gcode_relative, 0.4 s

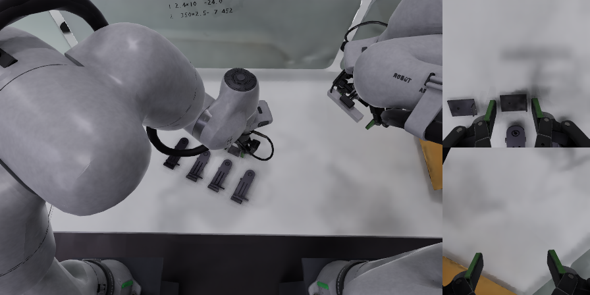R 386 -309 236, 0 0 -100, 77 63 0, 90. L 393 -31 16, 0 0 -100, -46 -89 0, 54. Camera 3 2 849, 43 1 -90, 0 -100 -1

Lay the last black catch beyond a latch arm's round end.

T1 G91 G1 X0.0 Y0.0 Z0.0 A0.0 B0.0 C0.0 S90.8
T2 G91 G1 X3.1 Y8.1 Z29.6 A0.0 B-0.1 C0.0 S54.7
